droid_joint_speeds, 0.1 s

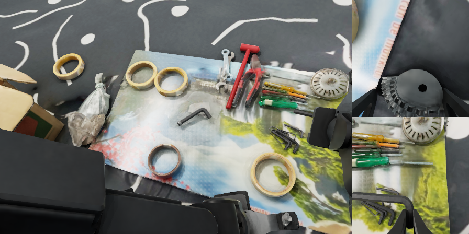R joints -24 9 11 -49 -13 -1 40, 543 -232 97, 54 2 -84, 5 -100 1, 8. L joints 38 8 -111 43 57 8 -32, 317 -121 11, 15 -26 -96, -91 -41 -3, 72. Camera 271 -80 554, 40 29 -87, 34 -93 -15

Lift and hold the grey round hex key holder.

[0.00, 0.00, 0.00, 0.00, 0.00, 0.00, 0.00, 1.00, -0.01, -0.04, 0.06, 0.07, -0.05, 0.03, -0.03, 0.68]
